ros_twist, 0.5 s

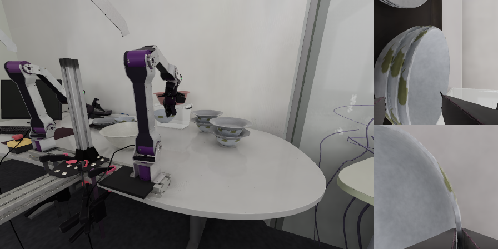R 338 -190 176, 35 34 -87, -61 -62 -49, 4. L 377 340 135, 85 -17 -51, 50 -10 86, 35. Camera -372 -583 348, 90 36 -27, 37 -93 0

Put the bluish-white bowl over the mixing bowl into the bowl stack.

right_twist: {linear: {x: 0.012, y: 0.054, z: 0.028}, angular: {x: -0.02, y: 0.01, z: 0.70}}
right_gripper: {position: 0.000}
left_twist: {linear: {x: 0.001, y: -0.134, z: 0.057}, angular: {x: 0.05, y: 0.16, z: -0.58}}
left_gripper: {position: 0.036}
